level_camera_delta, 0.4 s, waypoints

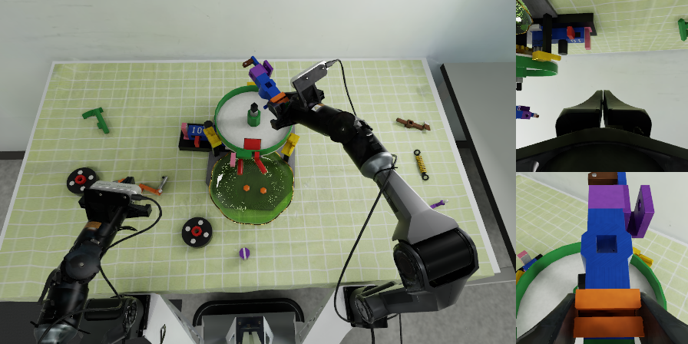R 70 605 457, -53 53 66, 78 0 62, 40. L -269 650 259, 12 42 90, -99 0 13, 0. Camera 868, 3 91 41, 100 -3 0

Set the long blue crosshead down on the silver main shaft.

R474492498498493499460 L501500500500500500500
